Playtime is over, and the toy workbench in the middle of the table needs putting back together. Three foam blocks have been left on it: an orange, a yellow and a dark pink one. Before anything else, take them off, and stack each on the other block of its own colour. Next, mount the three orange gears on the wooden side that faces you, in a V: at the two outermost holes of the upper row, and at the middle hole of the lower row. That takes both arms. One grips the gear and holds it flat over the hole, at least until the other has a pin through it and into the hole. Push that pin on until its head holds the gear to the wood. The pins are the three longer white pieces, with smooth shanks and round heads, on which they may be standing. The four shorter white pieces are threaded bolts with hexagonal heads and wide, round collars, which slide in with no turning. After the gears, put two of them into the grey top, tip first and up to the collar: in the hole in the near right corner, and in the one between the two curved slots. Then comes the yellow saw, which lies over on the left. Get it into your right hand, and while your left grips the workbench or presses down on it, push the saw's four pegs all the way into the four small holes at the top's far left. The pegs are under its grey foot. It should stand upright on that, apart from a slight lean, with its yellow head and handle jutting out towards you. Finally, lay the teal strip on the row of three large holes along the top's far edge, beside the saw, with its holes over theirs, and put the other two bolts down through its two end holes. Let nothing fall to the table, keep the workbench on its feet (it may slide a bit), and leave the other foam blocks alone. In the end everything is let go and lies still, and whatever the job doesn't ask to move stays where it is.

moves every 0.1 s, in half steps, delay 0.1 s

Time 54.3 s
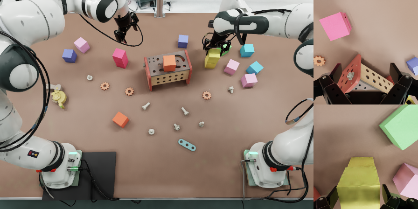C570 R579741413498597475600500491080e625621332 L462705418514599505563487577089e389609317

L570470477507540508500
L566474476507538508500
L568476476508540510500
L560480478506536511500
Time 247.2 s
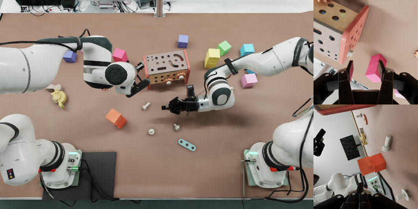C570 R500733326401510488513594469000e648647345 L462714371502585552416530454050e381592282

R487488439497466490500 L390506504506492523500
R486488452499472492500 L408502502506494519500
R487490454499472490500 L406502503506492517500
R490494455500472487500 L403502504508492518500
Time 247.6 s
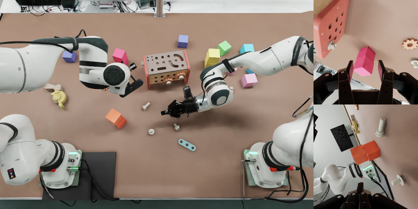C570 R499733319404514475522592467000e645644345 L450717372492585553416522451050e379592282

R492496454499470484500 L392504505509488520500
R491492465502476487500 L410502502507490517500
R492494469503476484500 L412506501507490517500
R493496471503474482500 L409510504509492516500
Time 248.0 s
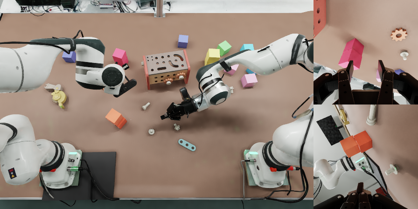C570 R499734314408519465532588466000e641640344 L440719374482583554416516447050e378592282

R495500470501472479500 L399518507511490520500
R493498479503478484500 L417514504509492514500
R491498486506480481500 L420522505507492517500
R489500491506482479500 L418530508509492516500
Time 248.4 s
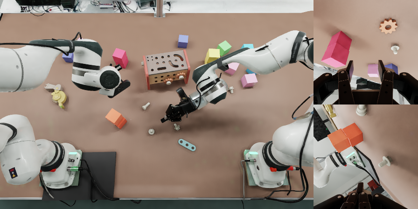C570 R500734310415527455544583467000e635633341 L428723375474580555418512444050e377592283

R488502495505480475500 L411540510511490520500
R487500500506484481500 L427536509507492517500
R485498505508484479540 L430544510507492517500
R482496510507486477540 L428550513510492518500
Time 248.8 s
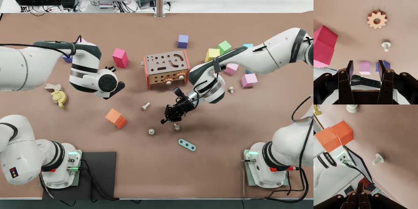C570 R500735308423538448558576470002e628625335 L417729376465576555420507440050e380593285

R482498514506486473540 L421556515511492520500
R482496514508488480536 L436548510509494516500
R478492518510490480523 L435550513507494517500
R477490520509492476511 L433550515509494516500
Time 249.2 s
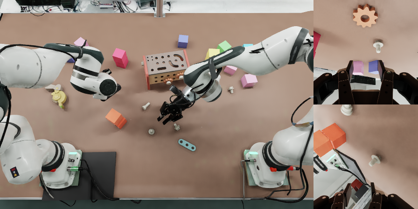C570 R498735310432549446569567473051e620617328 L407737377458572555423503437050e387595290

R475490525508494472500 L428554519510494518500
R478492522508494479500 L441542519509496516500e541526541
R469484527510498474500 L464526518508498510500e525518532
R462480533512500465500 L484510516506500506500
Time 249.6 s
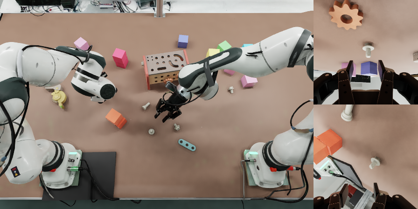C570 R496733313440560447578557475051e614611320 L398745378451568555425499434050e393598294

R455474536516504457500 L496496514508502504500
R448466536517508455500 L499488511508502504500
R451464524519512454500 L498488507508504504500
R457468518519512454500 L497488505506502504500
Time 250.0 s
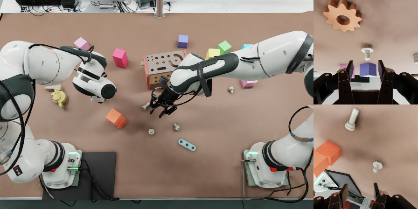C570 R489727317453576454588538472051e607606309 L398746379451567555425499434050e394599296

R473480513519514454500 L497490503
R483494512519514454500 L496494501
R495508510519516456500 L498496501
R503520510521516455500 L498496501
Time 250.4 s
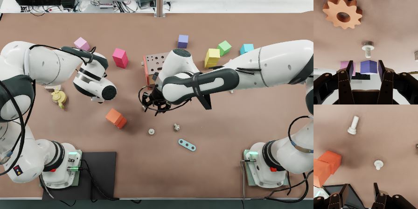C570 R486720317470589467592518465051e602603299 L398745380450565557425499434050e394599296

R512528511524516457500
R519532513524514457500
R527534519526514458500
R533536523528514457500
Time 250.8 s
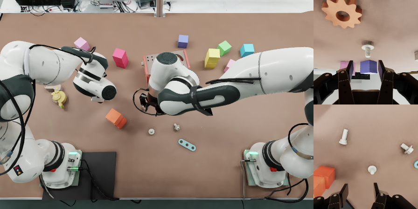C570 R488719317485597479590504456051e599602294 L398745380450565557425499434050e394599296

R536536528533516460500
R540536531534516462500
R541532535536514463500
R543528541539514464500
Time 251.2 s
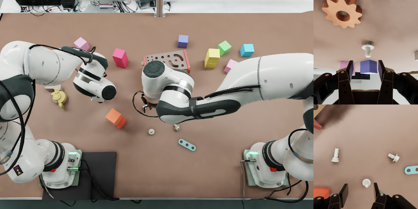C570 R495719320505600498582495443051e597602290 L398745380450565557425500434050e394599296

R540524544538512469500
R533524542535510472500
R527524538530506476500
R522526535525502479500
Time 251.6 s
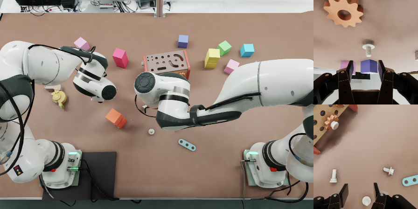C570 R500717324517598513575495434051e595602288 L398744380450565557425500434050e394599296

R515530533522498482500
R512532532518496486500
R511532528517496486500
R511532528517496486500
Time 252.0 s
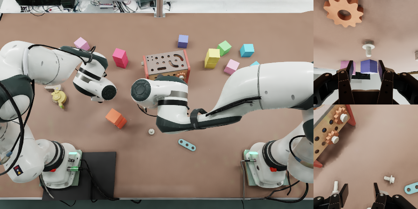C570 R503715326524595522571499430051e595602286 L398744380450565557425500434050e394599296

R511530526516496484500
R505532522512494486500
R500534519507492489500
R495538516503490491500
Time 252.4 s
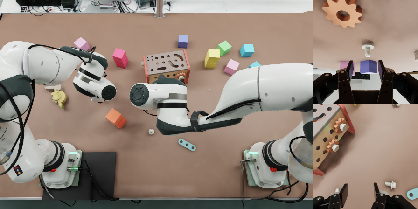C570 R505714328527592528569501427051e594602285 L398744380450566557425500434050e394599296

R495540516503490491500
R497542516501488491500
R496542514501488491500
R495544510499490492500
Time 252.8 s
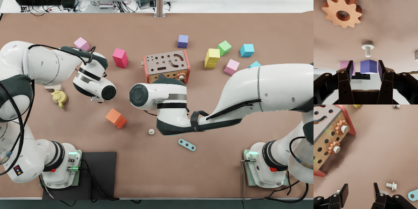C570 R506713329528592529569502428051e594602285 L398744380450566557425499434050e394599296

R494540506498492492500
R493530504498494494500
R489516504497494499500
R490502503
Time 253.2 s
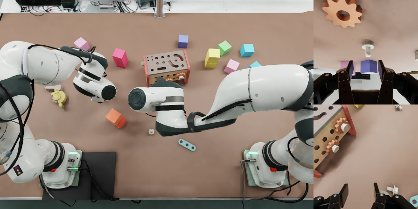C570 R506719330531590530571499430051e591604287 L398744380450566557425499434050e394599296

R494494502
R500490500
R504494499
R506496498
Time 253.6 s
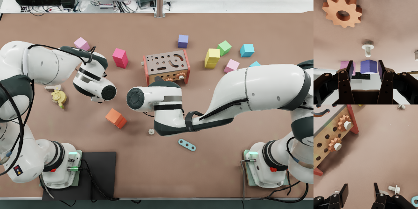C570 R504719330530591530572499431051e590605287 L398744380450566557425499434050e394599296

R506496498
R508496498
R508496498
R508496498
R508498498
R508500498
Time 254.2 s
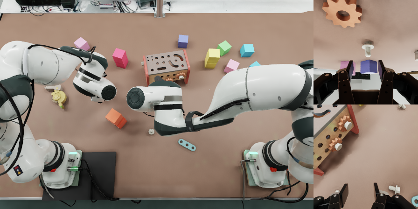C570 R504718330530591530572500431051e590605287 L398744380450566557425499434050e394599296

R506502498
hold
hold
hold
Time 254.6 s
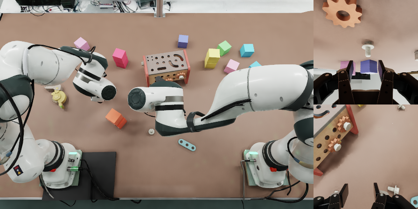C570 R505719330530591531572500431051e591604287 L398744380450566557425499434050e394599296

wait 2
L487514504
L474528511
L464538520
L463546529
L471550528
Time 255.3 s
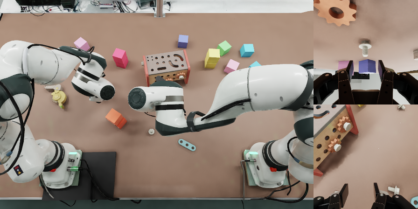C570 R505719330529591531572500431051e591604287 L394745381449565556425498434050e394599297

L480552530
L490548533
L494544533
L496542533
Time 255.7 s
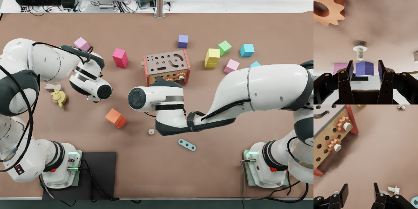C570 R505719330529591531572500431051e591604287 L390749382449565556425498434050e395601300

L497538530
L497538528
L497538528
L496538527
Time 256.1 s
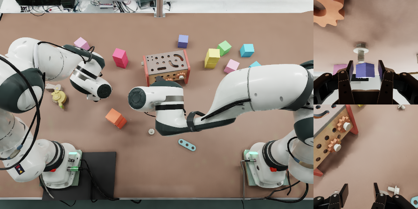C570 R505719330529591530572500431051e591604287 L389751384449565556425498434050e397603302

L497536524
L500532521
L502530518
L503526516503502495500
